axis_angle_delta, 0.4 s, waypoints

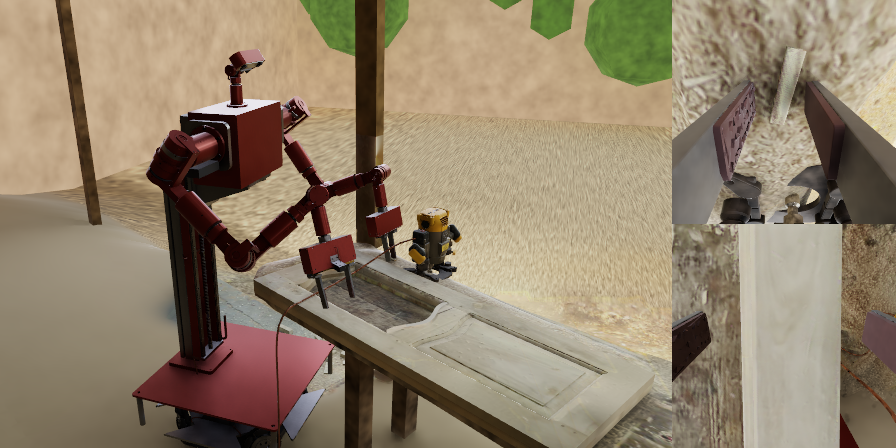R 434 -257 102, 30 -17 -94, -48 -88 0, 94. L 453 259 29, 23 -8 -97, 31 95 -1, 29. Camera 939 -1681 879, -32 88 -34, 94 34 0

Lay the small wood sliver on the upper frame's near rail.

right position: 0.0 0.0 0.0
left position: 0.0 0.0 0.0; rotation: 0.02 -1.00 0.02 0.4; gripper: 0.1
